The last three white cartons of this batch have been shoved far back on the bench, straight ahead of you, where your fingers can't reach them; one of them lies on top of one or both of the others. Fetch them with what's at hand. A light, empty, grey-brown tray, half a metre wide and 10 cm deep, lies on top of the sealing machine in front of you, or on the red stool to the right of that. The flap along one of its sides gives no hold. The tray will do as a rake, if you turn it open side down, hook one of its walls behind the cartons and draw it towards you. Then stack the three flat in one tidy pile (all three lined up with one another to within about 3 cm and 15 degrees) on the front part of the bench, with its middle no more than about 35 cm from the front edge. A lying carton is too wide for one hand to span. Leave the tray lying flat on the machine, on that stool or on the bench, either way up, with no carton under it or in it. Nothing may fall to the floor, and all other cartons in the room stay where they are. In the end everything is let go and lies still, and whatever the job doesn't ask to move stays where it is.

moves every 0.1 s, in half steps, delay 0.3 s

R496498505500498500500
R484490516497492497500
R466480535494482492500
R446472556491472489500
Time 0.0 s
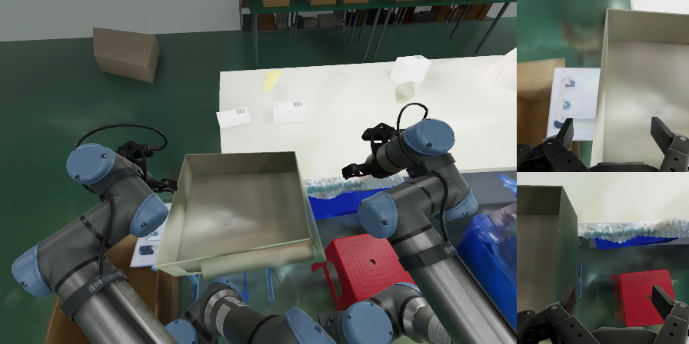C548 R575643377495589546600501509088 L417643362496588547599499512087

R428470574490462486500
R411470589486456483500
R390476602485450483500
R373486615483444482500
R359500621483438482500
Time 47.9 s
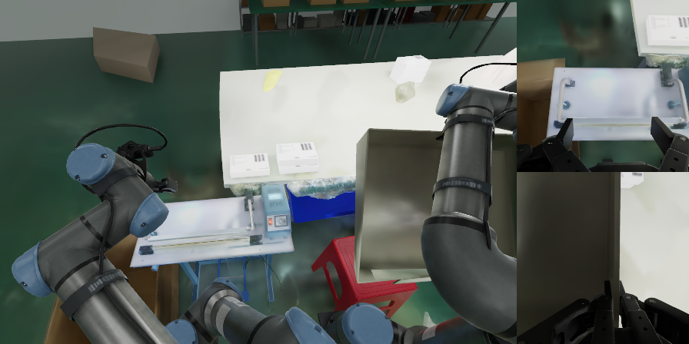C548 R647633408487591539505461592009 L417643362496588547599499511087

R526758531470498503492
R516782509468496502492
R511748504472496502492
R501708484476498503492
R496700472476498503492
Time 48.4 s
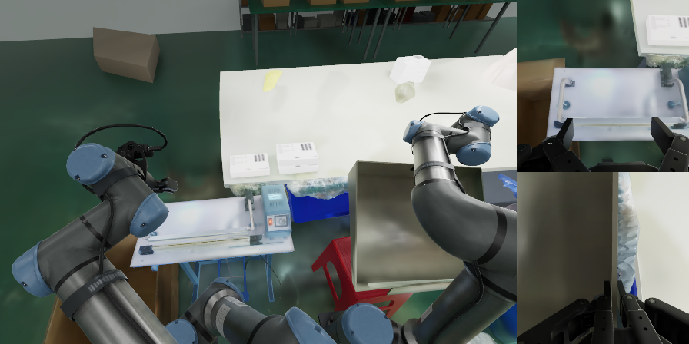C548 R656692422484597516505484599009 L417643362496588547599499511087

R492726458472496502492
R491636468483496501492
R495560482491498501492
R498516493
R499502497
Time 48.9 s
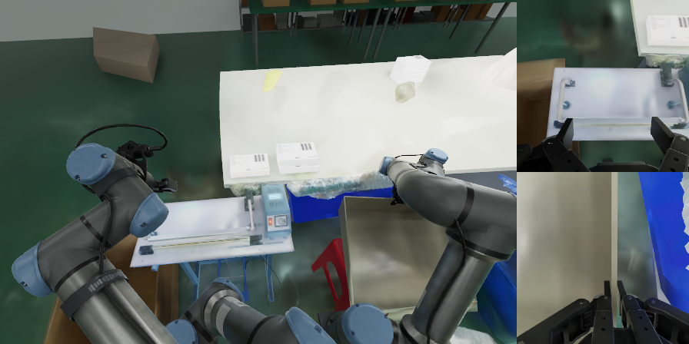C548 R657743417482598496502505600009 L417643362496588547599499511087

hold
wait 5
R501538504
R503622511
R501694511
R495682503
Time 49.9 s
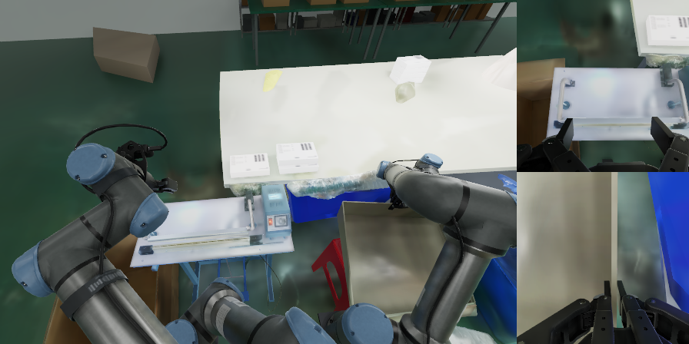C548 R656749416482598493502507600009 L417643362496588547599499511087

R494596498
R497528497500500500488
R501502498500500500487
R501500498500500500487
R500500500500500500487
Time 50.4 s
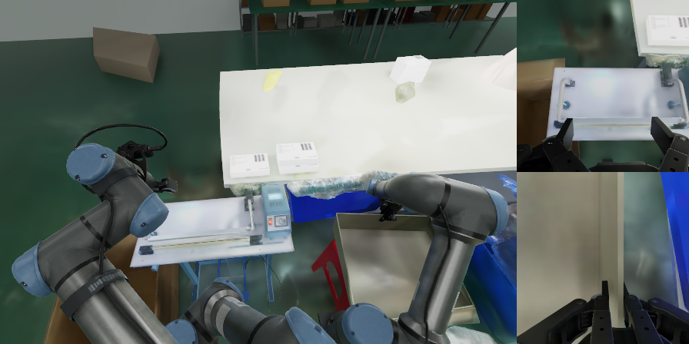C548 R656778418482598493501507600014 L417643362496588547599499511087

hold
R500500500500500500539 L500500500500500500460
R500500500500500500539 L500500500500500500460
R500500500500500500539 L500500500500500500460
R500500500500500500528 L500500500500500500460
R500500500500500500516 L500500500500500500461
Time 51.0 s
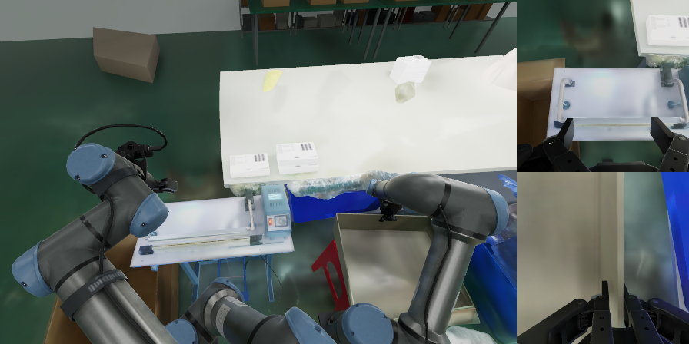C548 R656778417482598493501507600019 L417643362496588547599499511079

R500500500500500500505 L500500500500500500470
L500500500500500500480
L500500500500500500495
hold
hold
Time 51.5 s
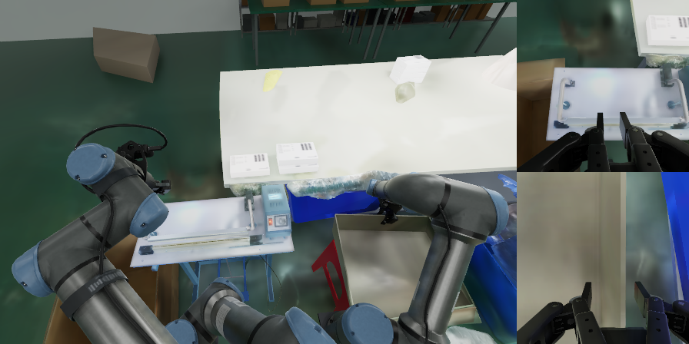C548 R656778417482598493501507600053 L417643362496588547599499511018

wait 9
R501476498
R501454496
R499410491500502500500
R497388489497506501500
R490372480493518502500
R487378475490528505500
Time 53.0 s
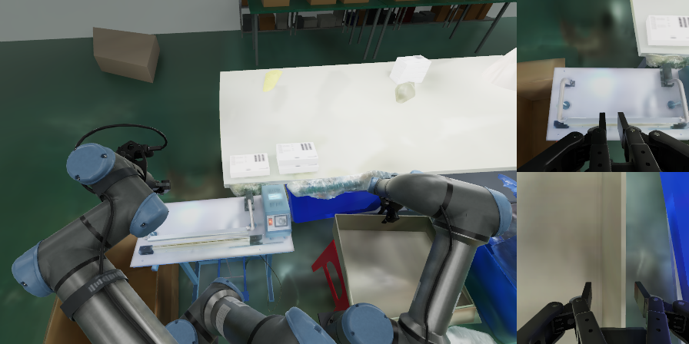C548 R656773417482598493501508600053 L417643362496588547599499511016

R481384469487536507465
R479392468487540507465
R477394467486540506466
R479394468486540506481
R475396473486540506500
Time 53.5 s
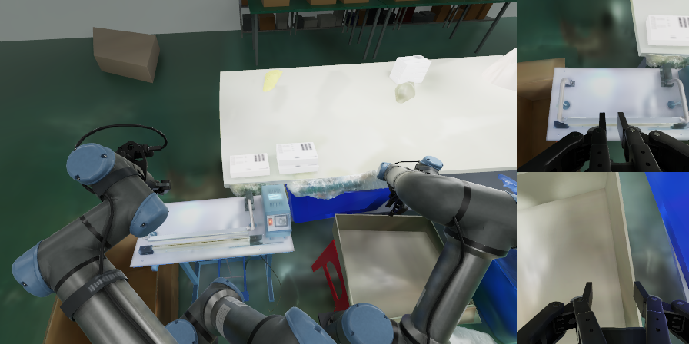C548 R653747411477597489519515597044 L417643362496588547599499511016

R469400478487542507500
R454408492487540507500
R442414503485540508500
R428424521485540508500
R419430529485542508500
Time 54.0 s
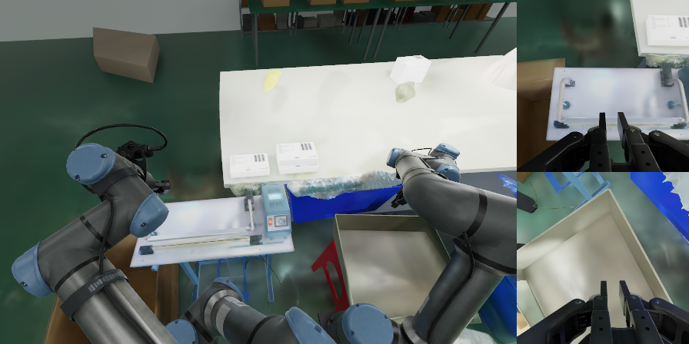C548 R646724405468594487548528583017 L417643362496588547599499511016

R413432535486540506500
R413432535486540506500
R413430535486540506500
R413432535486540506500
R411432535486540506500
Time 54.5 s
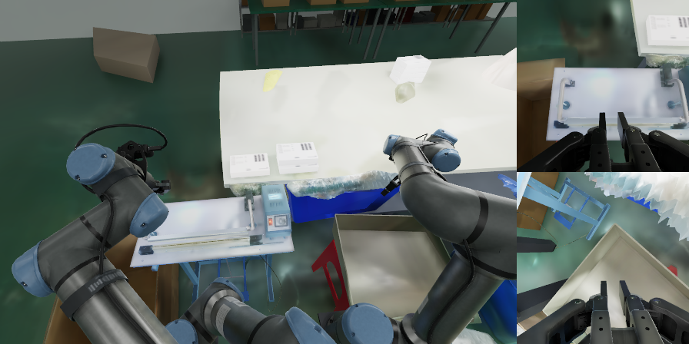C548 R629707410458590488570541559017 L417643362496588547599499511016

R411432535485540508500
R413432535487540508500
R413432535487540508500
R430444530490532505500
R445454522491526503500
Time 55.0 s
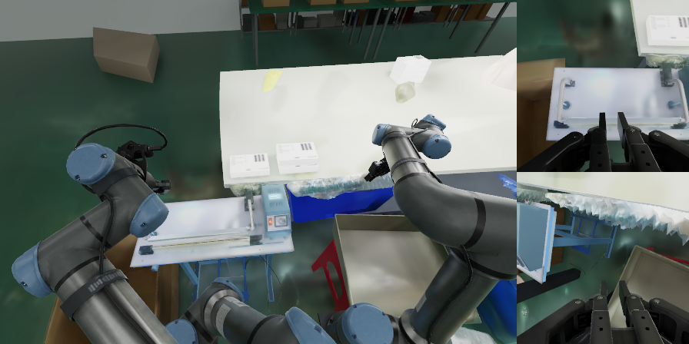C548 R609692418450586492582550529017 L417643362496588547599499511016

R473476512496512501500
R488488505
R499496502
hold
hold
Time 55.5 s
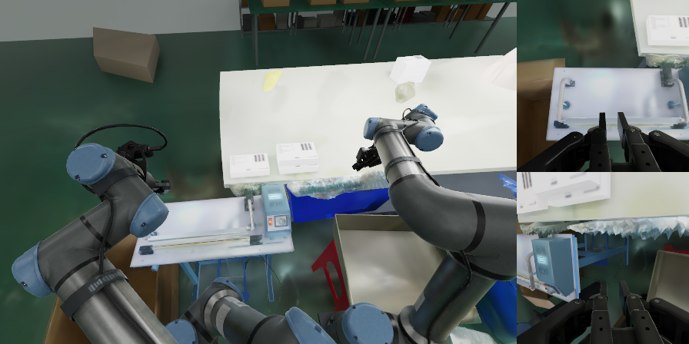C548 R596683423446584496584554507017 L417643362496588547599499511016

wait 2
R488500517
R459504565
R409514629499500497500
R350526681499500496500
R290540706
R350532635
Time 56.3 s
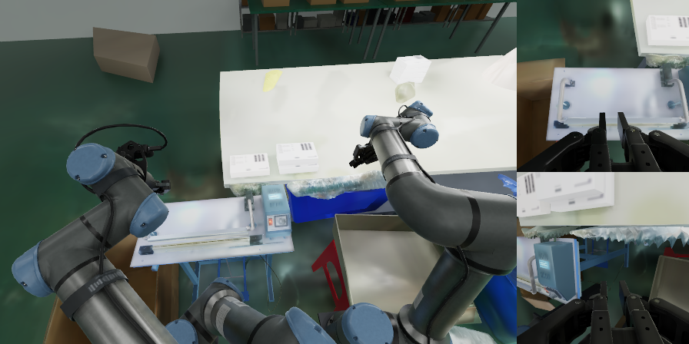C548 R591682430446584497584554508017 L417643362496588547599499511016

R318542631
R264554635
R290548614
R286554581
R261558567499500502500
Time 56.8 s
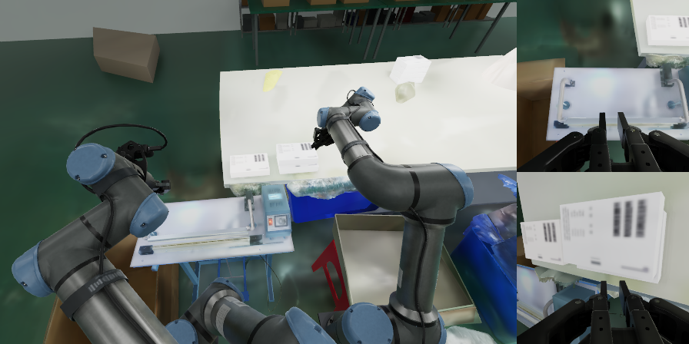C548 R552690467448585497585552508017 L417643362496588547599499511016

R290552555
R325550529
R344544516499500502500
R343544513
R432524502
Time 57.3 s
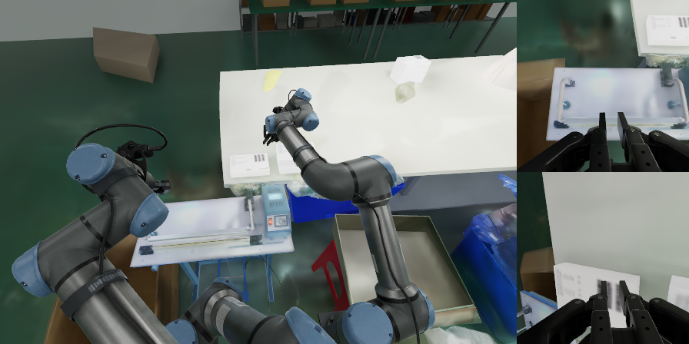C548 R501701485447585496584553508017 L417643362496588547599499511016

R485510501
R500506500
hold
R500506500
R500504500
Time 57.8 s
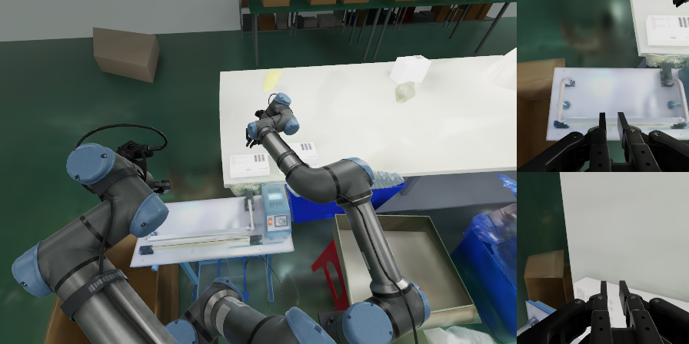C548 R479706487446584496584554508017 L417643362496588547599499511016

R500504500
hold
L499502508
L500504532502502494500
L502512568502504486500
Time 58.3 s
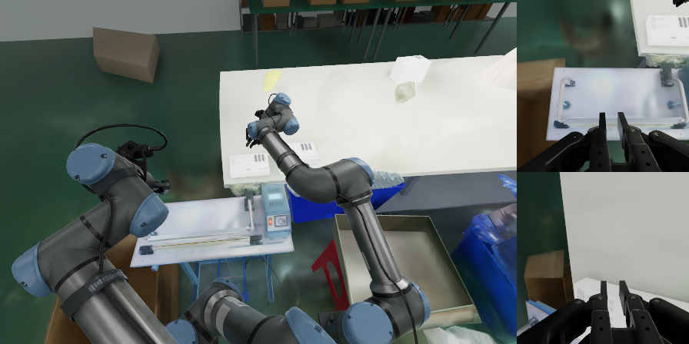C548 R479706487446584496584554508017 L417643362496588547599499511016

L509522606503504478500
L519538638500506473500
L539556661498506468500
L563576679496508465500
L590598686493508462500
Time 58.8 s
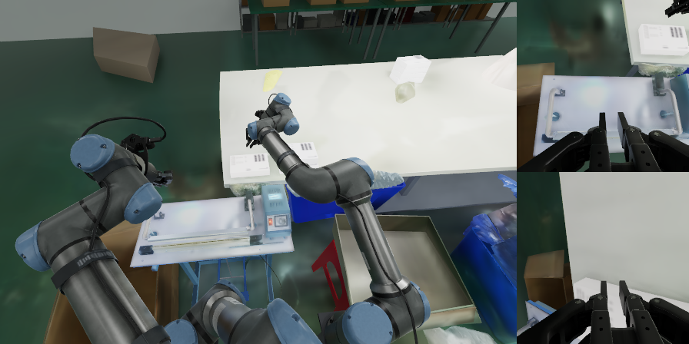C548 R479707487446584496584554508017 L418646376505587548599489509016

L616620684489508463500
L639638670484508464500
L659650647484508465500
L666652620482508469500
L662646591483506474500
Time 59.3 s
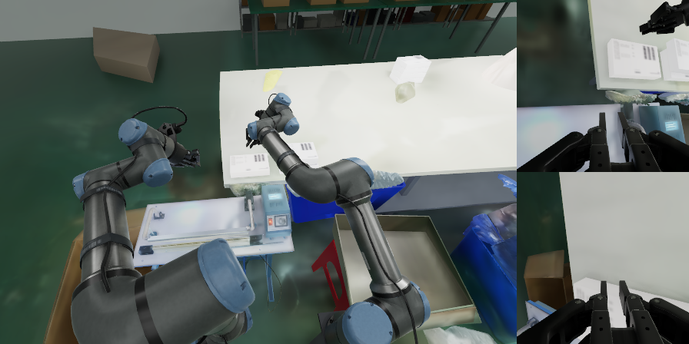C548 R479707487446584496584554508017 L436667417533585542592462505016

L643628564483506480500
L615602541486504483500
L572564523490504491500
L532528510495502494500
L508506502
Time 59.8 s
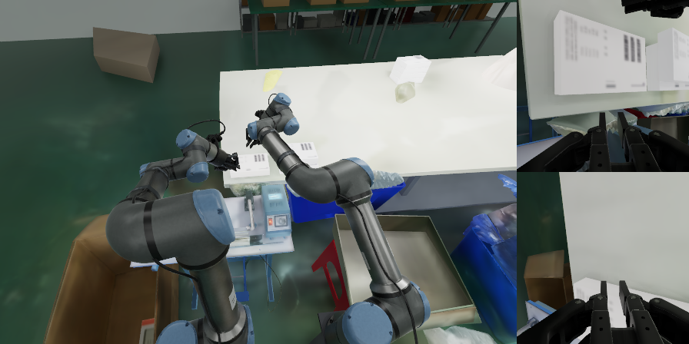C548 R479707487446584496584554508017 L472700440552580529582444507016

hold
hold
hold
R499506497 L503508499
R497510497 L505512497
